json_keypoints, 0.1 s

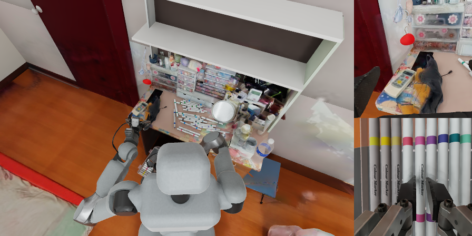R 331 171 -227, 18 29 -94, 86 -52 0, 15. L 545 220 212, 96 -12 -23, -12 -99 0, 100. Camera -182 31 1235, 56 -3 -83, -3 -100 2
{"right": {"points": [309.3, 136.2, -113.8, 315.6, 180.3, -226.6, 345.8, 162.0, -226.5]}, "left": {"points": [429.5, 234.4, 240.4, 538.0, 160.3, 212.4, 552.7, 279.8, 212.2]}}

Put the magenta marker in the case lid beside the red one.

{"right": {"points": [308.5, 137.5, -113.5, 315.0, 181.0, -226.4, 344.7, 163.3, -226.3]}}
